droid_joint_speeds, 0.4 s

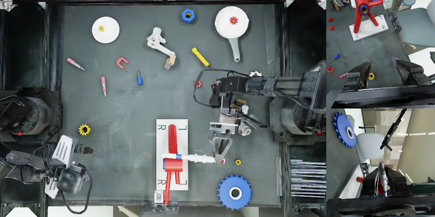R joints -18 18 41 80 96 119, -130 -156 152, -100 7 -1, -1 -1 100, 14. L joints -39 -32 47 19 42 -34, -144 213 167, -16 -55 -82, -96 28 0, 62. Camera -21 -3 832, 6 1 -100, 0 -100 -1

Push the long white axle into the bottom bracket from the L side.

[0.01, 0.02, -0.04, 0.01, 0.00, 0.02, 1.00, 0.00, 0.00, 0.00, 0.00, 0.00, 0.00, 0.00]
